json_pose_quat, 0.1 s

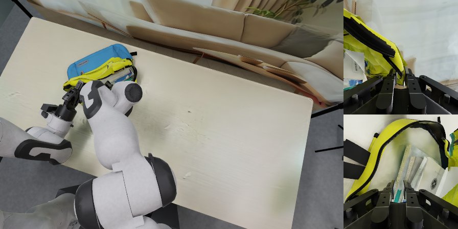R 581 198 45, 17 54 -82, 27 78 57, 17. L 528 286 186, 96 -20 20, -21 -7 97, 14. Camera 324 -178 1003, 23 7 -97, 28 -96 0
{"right": {"position": [0.581, 0.198, 0.045], "rotation": [0.042, 0.158, 0.942, 0.293], "gripper": 0.017}, "left": {"position": [0.528, 0.286, 0.186], "rotation": [0.571, 0.513, 0.372, 0.522], "gripper": 0.014}}

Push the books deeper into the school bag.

{"right": {"position": [0.584, 0.201, 0.043], "rotation": [0.043, 0.158, 0.941, 0.295]}, "left": {"position": [0.527, 0.289, 0.184], "rotation": [0.567, 0.515, 0.373, 0.524], "gripper": 0.000}}
